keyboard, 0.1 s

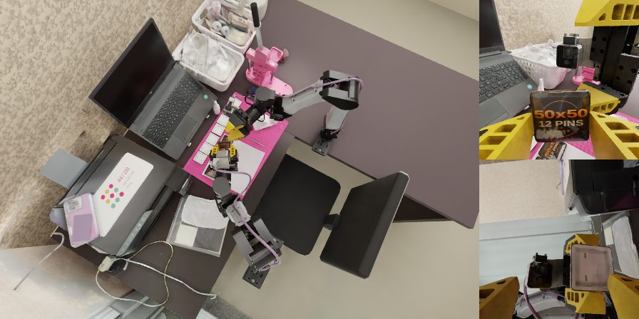R -38 924 343, -74 2 -67, 6 100 -3, 78. L -59 959 300, 2 3 100, 99 -12 -2, 48. Camera 1147, 0 97 25, 100 0 0

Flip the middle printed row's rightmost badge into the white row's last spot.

R> r1 s4 L> r3 i1 x7
